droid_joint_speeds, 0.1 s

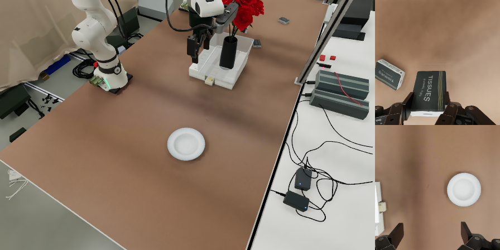R joints 7 4 -13 -93 1 98 -5, 586 -579 426, 3 -1 -100, 0 -100 1, 88. L joints -41 12 18 -142 22 170 81, 501 332 93, 32 4 -95, -79 56 -24, 49. Camera 855 -1141 872, -30 50 -81, 87 49 -2

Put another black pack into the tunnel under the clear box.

[0.00, 0.00, 0.00, 0.00, 0.00, 0.00, 0.00, 0.00, 1.31, 0.15, -1.50, 0.07, -1.45, 0.12, 1.01, 0.44]
